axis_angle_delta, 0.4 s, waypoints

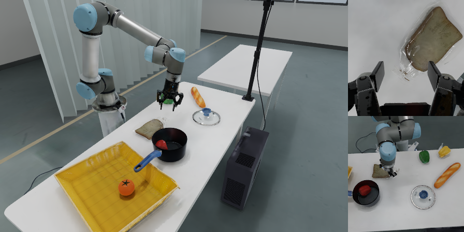R 502 215 143, -7 -17 -98, -39 -90 19, 64. Camera 1431 -243 763, -74 40 -54, 47 88 0

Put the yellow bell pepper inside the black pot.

position: -12.9 8.4 -0.1; rotation: 0.92 -0.39 0.01 3.5; gripper: 6.3
